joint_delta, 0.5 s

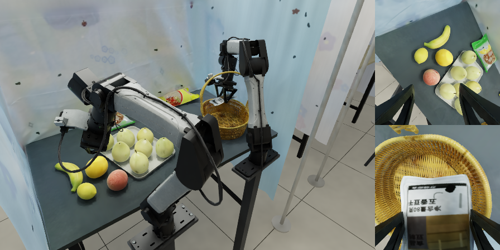R joints -29 121 106 -89 -13 -94, 325 -366 125, -9 31 -95, 88 -41 -22, 89. L joints 17 58 70 -69 0 -39, 231 299 260, 52 15 -84, 73 -59 35, 65. Camera -384 459 719, 62 -53 -58, -65 -76 -1

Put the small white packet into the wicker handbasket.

R495487425503478689496 L500500500500500500499
